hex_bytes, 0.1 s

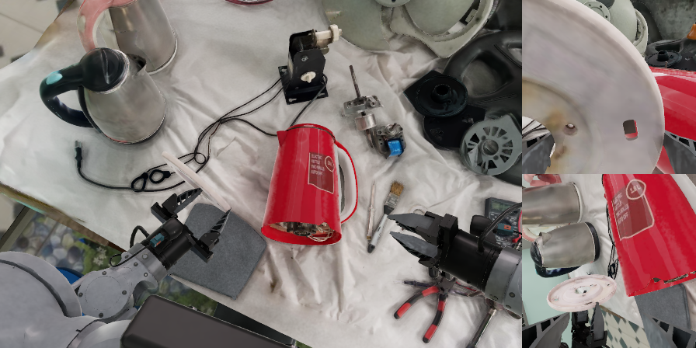R 217 670 132, -72 50 48, 32 85 -41, 43. L -89 778 201, 63 25 74, 76 -1 -65, 64. Camera 942, 0 95 31, 100 0 0

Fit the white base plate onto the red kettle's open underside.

80080080080080080079080A80080D7F5802805B70
